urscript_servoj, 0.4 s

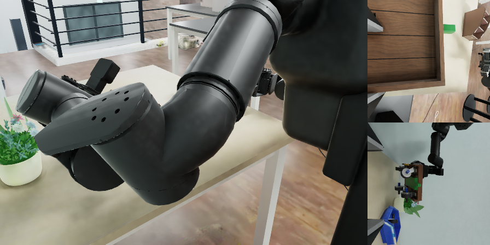R joints -18 -44 48 -80 -54 -31 67, 360 -100 166, 0 99 14, 100 1 -1, 97. L joints 44 57 35 -118 23 11 -74, 279 335 167, 12 -72 -68, -98 -21 5, 84. Camera -322 627 551, 69 -54 -47, -62 -79 0
servoj([-0.3149, -0.7751, 0.8459, -1.4014, -0.9496, -0.5412, 1.1711]) # right
rq_move(24) # right
servoj([0.7726, 1.0023, 0.6118, -2.0629, 0.3931, 0.1923, -1.2906]) # left
rq_move(54) # left

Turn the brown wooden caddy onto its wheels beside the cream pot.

rq_move(23) # right
servoj([0.8402, 1.0121, 0.7201, -2.0303, 0.2716, 0.2046, -1.3331]) # left
rq_move(87) # left
